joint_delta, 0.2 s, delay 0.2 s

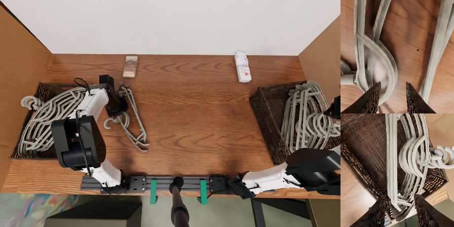R joints -49 108 126 -91 1 -31, 253 -541 291, 19 -24 -95, -32 -93 17, 31. L joints 7 109 73 -52 7 -18, 348 281 54, 6 -10 -99, 44 -89 12, 31. Camera 61 31 791, 36 1 -93, 1 -100 -1

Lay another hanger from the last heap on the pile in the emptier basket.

R500500500500500500501 L498528487519500499501
